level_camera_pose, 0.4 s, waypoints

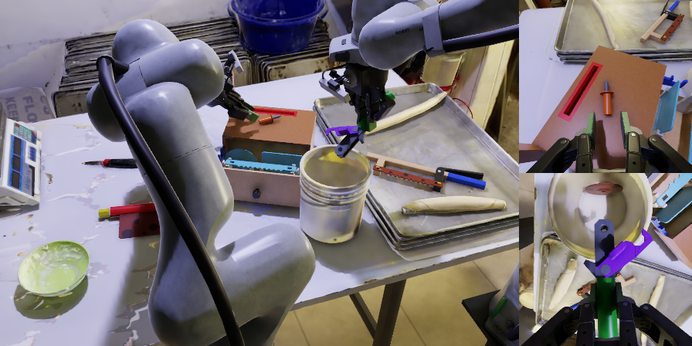R 238 700 1018, 5 100 3, -59 1 81, 25. L -28 806 1220, 75 62 20, 27 -1 -96, 36. Camera 966, -1 64 77, 100 1 0
R560675505505600503441501581025 L493701555575562520527499404036

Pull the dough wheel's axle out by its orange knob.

R563672505510599506440501580000 L493701555575563521527499404036
